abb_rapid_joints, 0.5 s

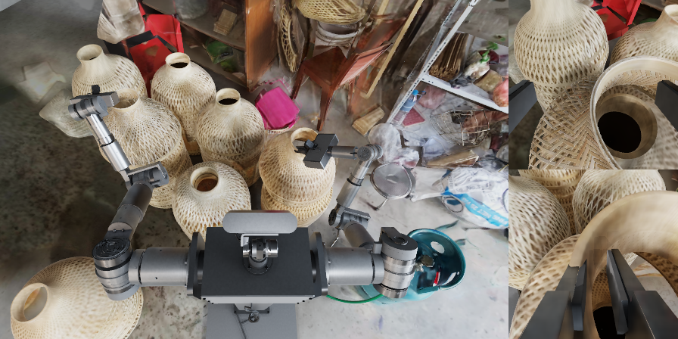R joints 138 -90 -74 -100 43 116 -45, 521 -192 739, 45 67 -59, 86 -51 7, 12. L joints -148 -86 73 -88 5 90 11, 725 650 841, 81 14 -57, 18 -98 1, 79. Camera -142 29 1736, 49 -2 -87, -1 -100 2
T_ROB_R: MoveAbsJ [137.9,-89.8,-74.4,-99.6,42.7,115.9,-45.0], vmax, fine, tool0;
T_ROB_R: g_MoveTo 11.7;
T_ROB_L: MoveAbsJ [-147.7,-85.7,72.7,-88.2,4.7,89.6,11.3], vmax, fine, tool0;
T_ROB_L: g_MoveTo 78.9;

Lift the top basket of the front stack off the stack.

T_ROB_R: MoveAbsJ [156.1,-102.3,-63.1,-97.2,35.2,138.5,-53.2], vmax, fine, tool0;
T_ROB_R: g_MoveTo 0.0;
T_ROB_L: g_MoveTo 79.7;
